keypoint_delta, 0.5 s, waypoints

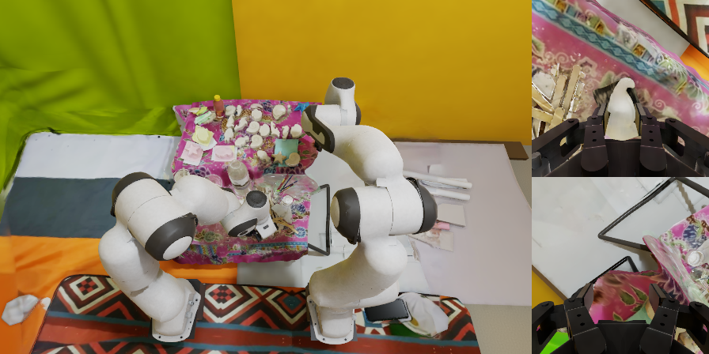R 246 983 695, 1 100 0, -67 1 -74, 62. L -27 1203 397, 0 100 0, -84 0 -55, 30. Camera 1231, 0 88 48, 100 0 0

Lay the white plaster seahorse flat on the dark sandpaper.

R500500500497500497503500503 L501500500490499495508499507
